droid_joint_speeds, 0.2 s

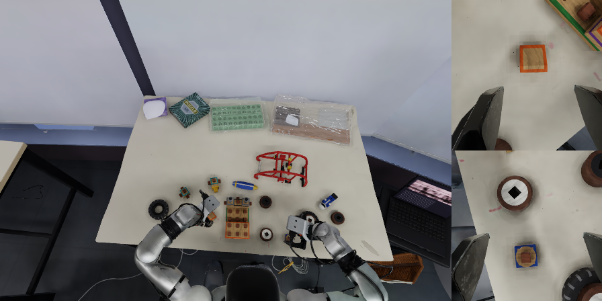R joints -42 -93 43 -21 52 27 48, 238 -167 96, 17 53 -83, 95 -30 1, 80. L joints -96 74 -87 -9 -92 63 -8, 279 151 79, 18 -23 -96, -72 -69 3, 59. Camera 71 60 1021, 48 2 -88, 4 -100 0

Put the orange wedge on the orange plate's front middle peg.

[0.43, -0.35, 0.05, 0.65, 0.17, -0.88, 0.29, 0.00, 0.25, -0.01, 0.32, -0.01, 0.11, 0.16, -0.02, 0.28]
